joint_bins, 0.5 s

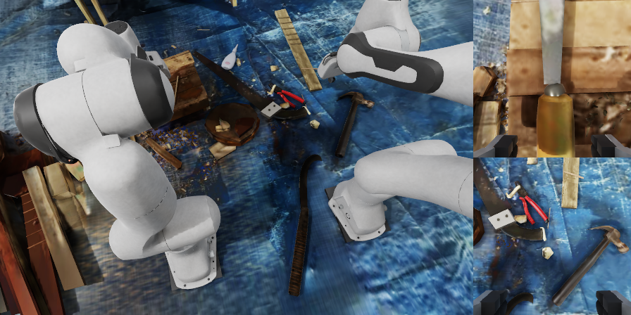R joints 1 -37 1 -159 -1 124 44, 341 -305 306, 3 -2 -100, 5 -100 2, 70. L joints 2 11 2 -130 -1 144 39, 545 345 188, 6 1 -100, 17 -99 0, 58. Camera -132 171 970, 39 -9 -92, -25 -97 0

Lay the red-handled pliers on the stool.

143 224 130 164 127 186 82 186 147 79 148 108 131 100 165 255
